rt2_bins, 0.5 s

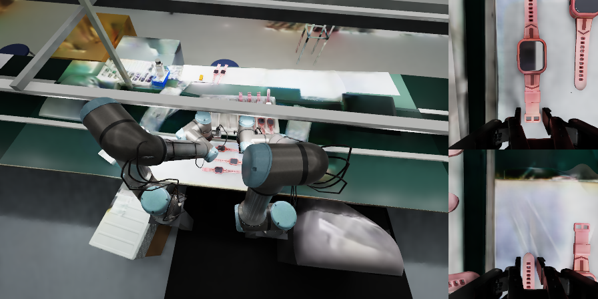R 400 -88 17, 0 0 -100, -100 -2 0, 28. L 398 123 12, 0 0 -100, -100 -1 0, 36. Camera -159 -21 1058, 47 3 -88, 10 -99 2

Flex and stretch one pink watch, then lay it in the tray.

0 128 128 128 128 128 128 174 128 128 130 128 128 128 150
